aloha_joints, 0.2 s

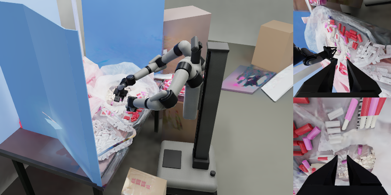R joints -43 23 -56 -84 -39 51 -75, 525 -117 70, 11 -12 -99, 99 -6 11, 25. L joints -53 63 -70 -107 -55 -34 -3, 393 81 178, 20 -73 -66, 0 67 -74, 30. Camera 78 1514 1246, 12 -82 -56, -99 -14 0
[-0.920, 1.098, -1.213, -1.865, -0.954, -0.596, -0.058, 0.33, -0.742, 0.393, -0.985, -1.470, -0.681, 0.897, -1.305, 0.28]

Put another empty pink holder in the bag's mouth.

[-0.920, 1.098, -1.213, -1.865, -0.954, -0.596, -0.058, 0.33, -0.726, 0.456, -1.088, -1.653, -0.648, 1.136, -1.344, 0.29]
